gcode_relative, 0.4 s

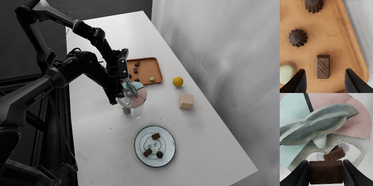R 319 -69 189, 41 3 -91, -13 -99 -9, 35. L 349 139 83, 27 -14 -95, -50 -87 -2, 40. Camera 282 -425 681, 18 54 -82, 95 -32 0

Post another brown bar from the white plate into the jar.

T1 G91 G1 X-0.9 Y5.2 Z-2.0 A-0.2 B-0.1 C0.9 S24.6
T2 G91 G1 X1.6 Y3.6 Z-5.4 A-0.2 B0.7 C-0.8 S39.3
